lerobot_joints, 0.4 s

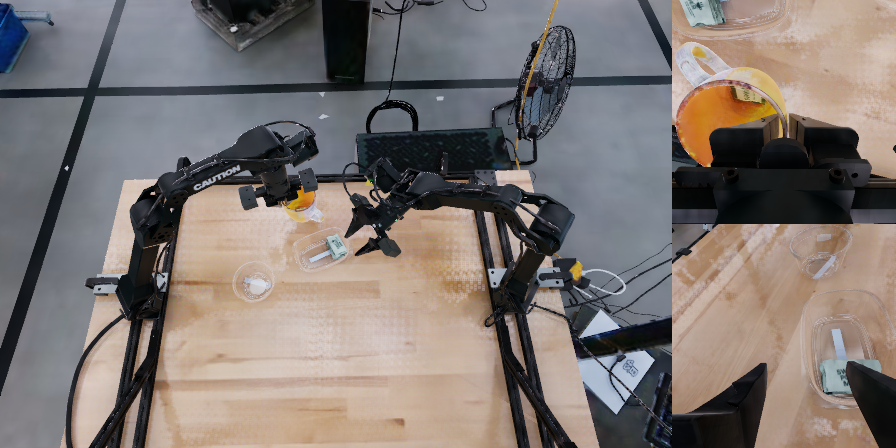R joints -35 103 64 -22 -48 -44, 126 -68 112, -42 69 -59, 90 42 -15, 52. L joints 34 124 117 -83 0 -73, 227 107 136, 1 -1 -100, -29 96 -1, 6. Camera -211 -28 996, 40 0 -91, -2 -100 -1
{"right_j1.pos": -35.3, "right_j2.pos": 103.1, "right_j3.pos": 63.5, "right_j4.pos": -22.3, "right_j5.pos": -48.5, "right_j6.pos": -43.6, "right_grip.pos": 65, "left_j1.pos": 34.3, "left_j2.pos": 124.2, "left_j3.pos": 117.5, "left_j4.pos": -82.9, "left_j5.pos": -0.5, "left_j6.pos": -73.2, "left_grip.pos": 8}

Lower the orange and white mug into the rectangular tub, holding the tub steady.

{"right_j1.pos": -35.3, "right_j2.pos": 103.1, "right_j3.pos": 63.5, "right_j4.pos": -22.3, "right_j5.pos": -48.5, "right_j6.pos": -43.6, "right_grip.pos": 65, "left_j1.pos": 28.4, "left_j2.pos": 123.2, "left_j3.pos": 117.3, "left_j4.pos": -82.8, "left_j5.pos": 0.3, "left_j6.pos": -98.1, "left_grip.pos": 0}
